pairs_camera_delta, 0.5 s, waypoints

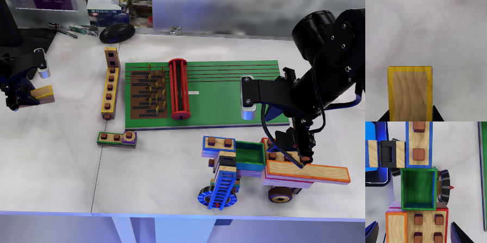R 161 20 578, -33 53 78, 7 -81 58, 64. L -364 -60 782, 32 42 85, 37 77 -52, 31. Camera 700, 5 -57 -82

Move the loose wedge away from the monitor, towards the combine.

R: position x=+0 y=+0 z=+0 grip=+1 | L: position x=+11 y=+60 z=+19 rotation rx=+1.0 ry=+16.5 rz=+12.5 grip=-31
